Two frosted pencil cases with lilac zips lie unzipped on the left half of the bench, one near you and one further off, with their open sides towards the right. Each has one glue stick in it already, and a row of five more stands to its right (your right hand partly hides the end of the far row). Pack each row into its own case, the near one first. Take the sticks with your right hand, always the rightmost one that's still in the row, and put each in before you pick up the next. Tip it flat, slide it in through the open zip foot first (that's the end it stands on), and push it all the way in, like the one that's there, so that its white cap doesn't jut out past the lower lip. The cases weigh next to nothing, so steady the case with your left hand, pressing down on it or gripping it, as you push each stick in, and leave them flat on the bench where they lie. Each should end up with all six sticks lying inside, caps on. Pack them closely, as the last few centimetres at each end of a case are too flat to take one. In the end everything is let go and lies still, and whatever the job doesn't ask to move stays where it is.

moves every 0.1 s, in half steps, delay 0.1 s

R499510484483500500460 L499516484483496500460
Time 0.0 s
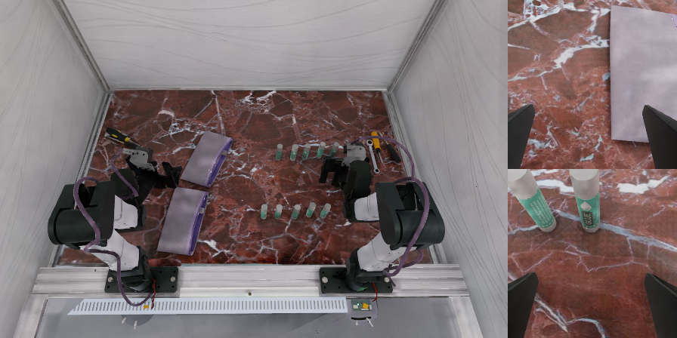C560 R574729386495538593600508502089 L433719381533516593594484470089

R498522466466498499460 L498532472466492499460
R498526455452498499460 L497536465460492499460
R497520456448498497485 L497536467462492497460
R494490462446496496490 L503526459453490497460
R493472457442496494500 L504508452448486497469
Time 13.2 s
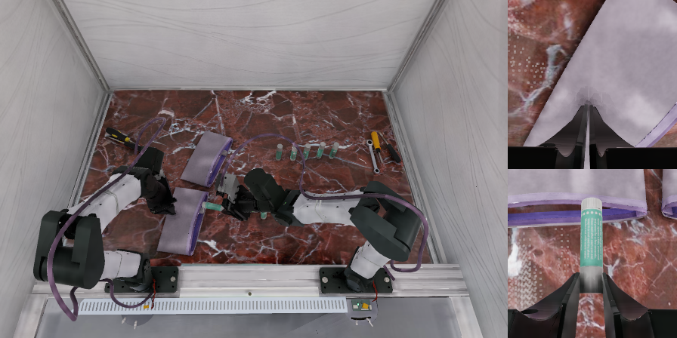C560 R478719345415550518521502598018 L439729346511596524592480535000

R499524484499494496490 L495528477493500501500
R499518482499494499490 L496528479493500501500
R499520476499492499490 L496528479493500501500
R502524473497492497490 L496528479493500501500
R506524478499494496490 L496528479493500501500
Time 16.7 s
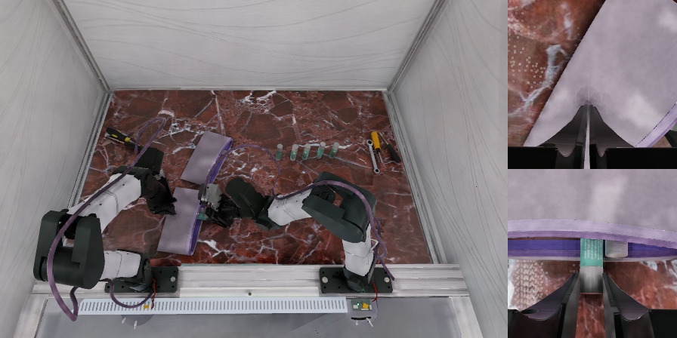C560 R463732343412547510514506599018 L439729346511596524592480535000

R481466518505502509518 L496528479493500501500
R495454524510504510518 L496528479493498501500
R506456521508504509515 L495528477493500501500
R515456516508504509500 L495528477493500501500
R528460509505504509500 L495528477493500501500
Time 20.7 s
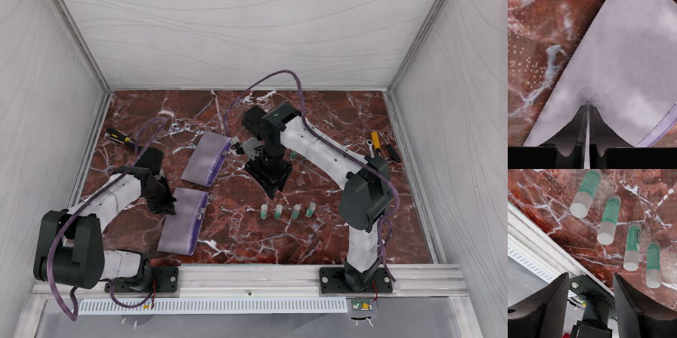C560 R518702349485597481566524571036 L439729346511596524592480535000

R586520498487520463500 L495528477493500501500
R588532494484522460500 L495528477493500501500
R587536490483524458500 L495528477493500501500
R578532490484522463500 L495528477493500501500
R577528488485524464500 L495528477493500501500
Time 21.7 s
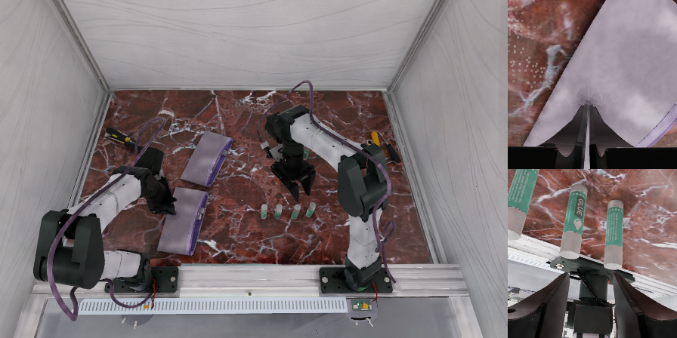C560 R538713351505596471585511552036 L439729346511596524592480535000

R543506476484510474500 L495528477493500501500
R543504473484508474500 L495528477493500501500
R542502474485508476500 L495528477493500501500
R542502471484508477500 L495528477493500501500
R539498474485508478500 L495528477493498501500
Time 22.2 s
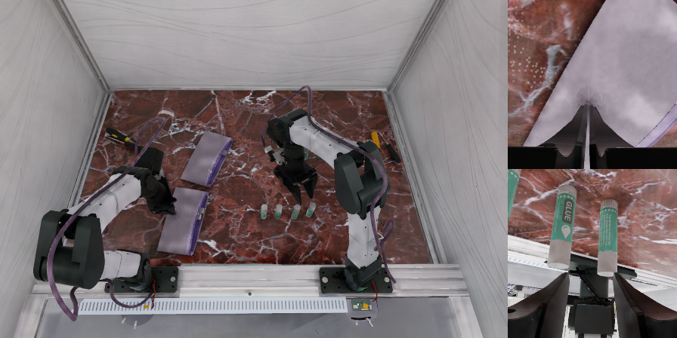C560 R541716349510594468587508549036 L439729346511596524592480535000

R536494477486506480500 L495528477493498501500
R533490480488506481500 L495528477493498501500
R532486481489504483500 L495528477493500501500
R532486481489504483500 L495528477493500501500
R532486481489504483500 L495528477493500501500
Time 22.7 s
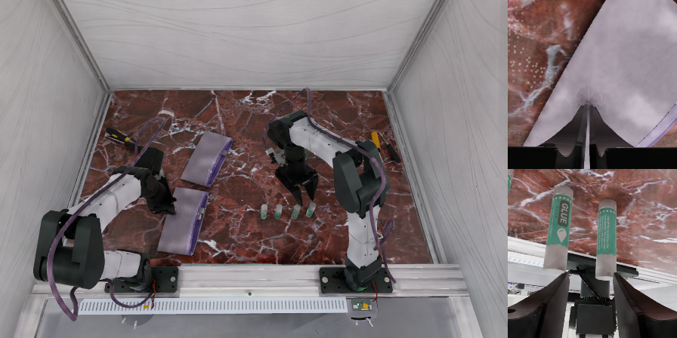C560 R542718349511594466588507548036 L439729346511596524592480535000

R529486478489502483500 L495528477493500501500
R523486478489502486500 L495528477493500501500
R516486479490500490500 L495528477493500501500
R510490485492500494500 L495528477493498501500
R505494490 L495528477493498501500
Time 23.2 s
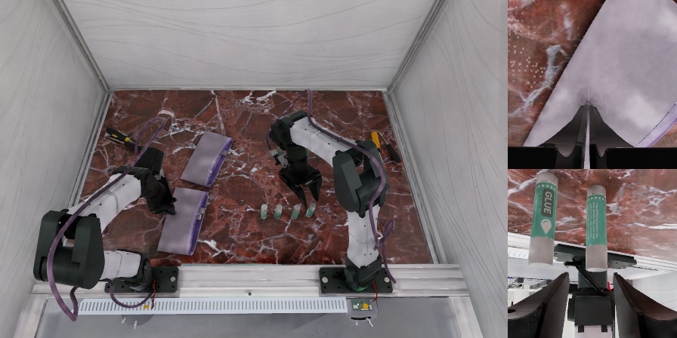C560 R545716347517592463589502546036 L439729346511596524592480535000

R502498496 L495528477493500501500
L495528477493500501500
L495528477493500501500
L495528477493500501500
L495528477493500501500
L495528477493500501500
R498518507504500502500 L495528477492498500500
R498534513506500503500 L495528477492498500500
R500544514506500503500 L496528479493500501500
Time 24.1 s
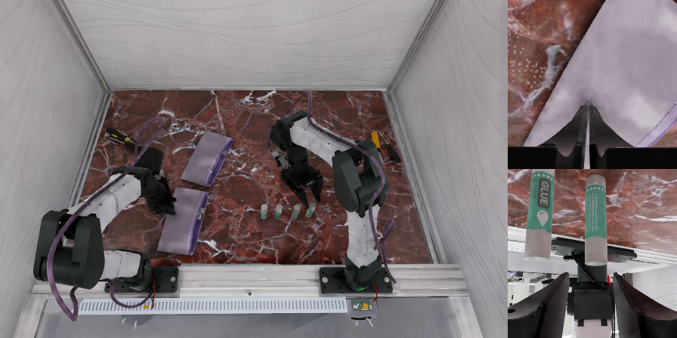C560 R546716346518590461589502546036 L439729346511596524592480535000

R498546516506502503500 L495528477493500501500
R497538514506500503500 L495528477493500501500
R497530511 L495528477493500501500
R497520508 L495528477493500501500
R497514508504500502500 L495528477492498500500
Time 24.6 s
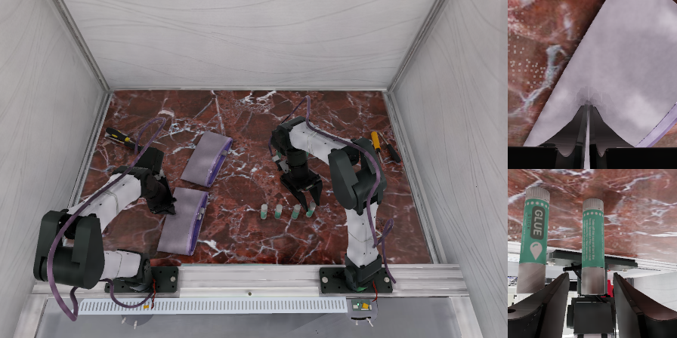C560 R546722346518590460589502545036 L439729346511596524592480535000

R497508508504500502473 L495528477493498501500
R497506508504500502473 L495528477493498501500
R498502507504500502481 L495528477493500501500
R498500507503498500492 L495528477493500501500
R500486503501498501492 L495528477493500501500
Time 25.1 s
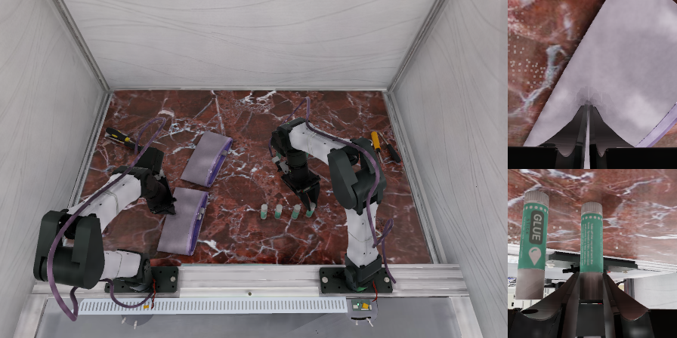C560 R547723346518590460589502545018 L439729346511596524592480535000

R501472501500498500492 L495528477493500501500
R500456503 L495528477493500501500
R500440506503496503490 L495528477493500501500
R487432524512492513490 L495528477493498501500
R476432536523486522490 L495528477493498501500
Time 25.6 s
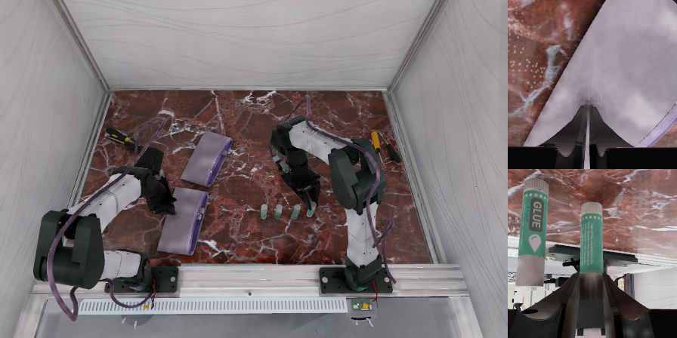C560 R547720346519589459589502545018 L439729346511596524592480535000

R461426543534482534490 L495528477493500501500
R451420544541480541490 L495528477493500501500
R435412536545478548490 L495528477493500501500
R421410530548476551490 L495528477493500501500
R408412513547474555490 L495528477493500501500
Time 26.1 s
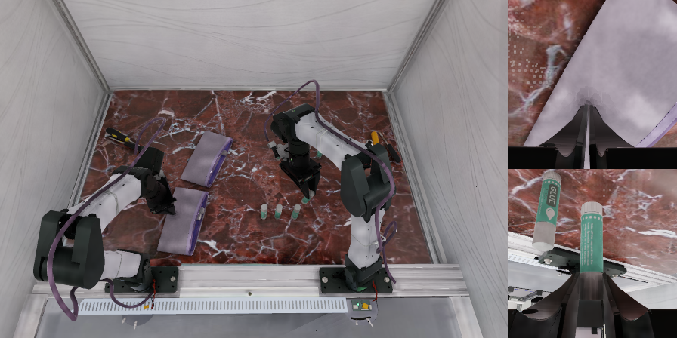C560 R543710351509596475585506553018 L439729346511596524592480535000

R400412501545474559490 L495528477493500501500
R396420486541476561490 L495528477492498500500
R396432472538476561490 L495528477492498500500
R414452473527480549490 L495528477493500501500
R413470466523480547490 L495528477493500501500
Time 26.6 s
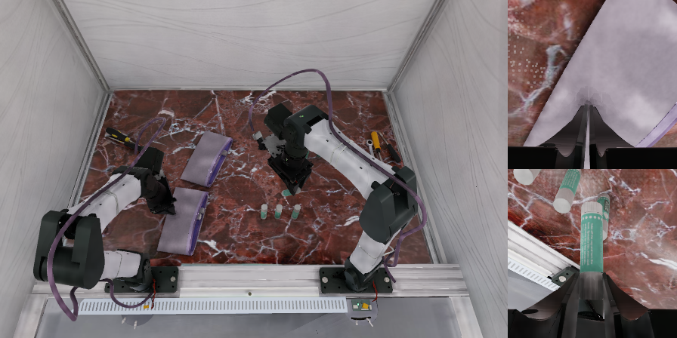C560 R529698348485599495573515566018 L439729346511596524592480535000

R409478468523480547490 L495528477493500501500
R415484471521482546490 L495528477492498500500
R405486469524480549490 L495528477493498501500
R395490476528480553490 L495528477493498501500
R399494480527482549490 L495528477493500501500
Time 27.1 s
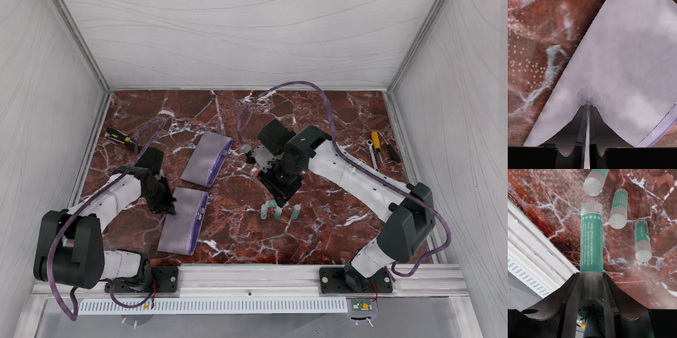C560 R519700340470595499562520576018 L439729346511596524592480535000

R390502486528480550490 L495528477493500501500
R385504498531482553490 L495528477493500501500
R387508502531484553490 L495528477493500501500
R381508508532482555490 L495528477493500501500
R372504516535482558490 L495528477493500501500
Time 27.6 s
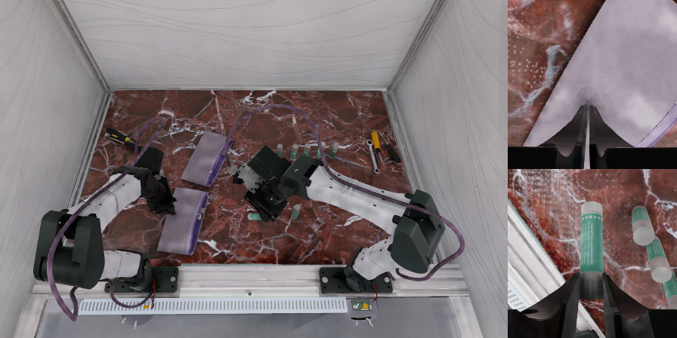C560 R508708334457590503550521584018 L439729346511596524592480535000

R379496521535484555490 L495528477492500500500
R373494523535480558490 L495528477492498500500
R370494529535478558490 L495528477493498501500
R387490526530480552490 L495528477493498501500
R386490522531476553490 L495528477493500501500
